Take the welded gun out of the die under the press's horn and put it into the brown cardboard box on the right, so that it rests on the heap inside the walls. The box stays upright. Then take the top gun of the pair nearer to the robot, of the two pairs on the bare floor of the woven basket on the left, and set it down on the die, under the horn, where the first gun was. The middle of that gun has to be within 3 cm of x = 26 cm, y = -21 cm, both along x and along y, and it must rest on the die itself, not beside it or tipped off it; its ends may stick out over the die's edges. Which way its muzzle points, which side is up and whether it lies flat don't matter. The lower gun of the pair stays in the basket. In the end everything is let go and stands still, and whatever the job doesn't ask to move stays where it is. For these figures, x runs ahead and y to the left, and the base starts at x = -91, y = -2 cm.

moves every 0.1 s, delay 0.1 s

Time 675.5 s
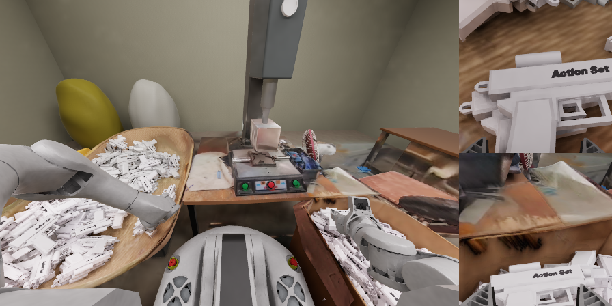C530 R619624347546553571589476460064e576596209 L396678368450581532551497586071e413537316 E500530

hold
hold
hold
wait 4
L500500500500500500460
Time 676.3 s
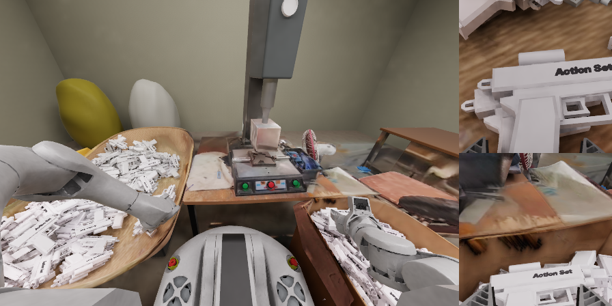C530 R619624347546553571589476460064e576596209 L396678368450580532551497586071e413537316 E500530

L500500500500500500460
L500500500500500500460
L500500500500500500460
L500500500500500500460
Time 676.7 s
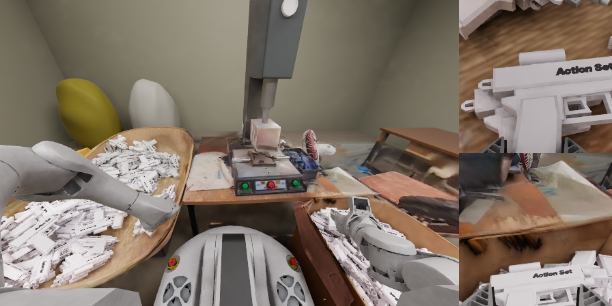C530 R619624347546553571589476460064e576596209 L396678368450580532551497586042e413537316 E500530

L500500500500500500460
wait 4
L500492501500502500490
L501484502500504500490
L501469506500507500490
